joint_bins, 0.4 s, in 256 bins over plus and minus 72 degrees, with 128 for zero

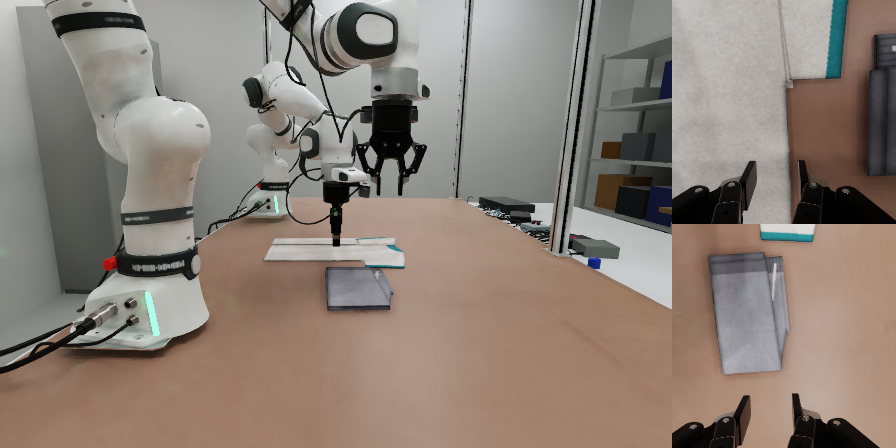R joints 51 -20 -32 -143 -13 125 -63, 409 -397 246, 0 0 -100, 100 2 0, 40. L joints -88 45 27 -92 -25 131 -52, 292 -99 60, 0 0 -100, 1 -100 0, 39. Camera 331 -1159 340, -4 98 -21, 100 4 0

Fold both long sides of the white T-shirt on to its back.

128 128 128 128 128 128 128 114 128 131 127 129 127 130 127 113
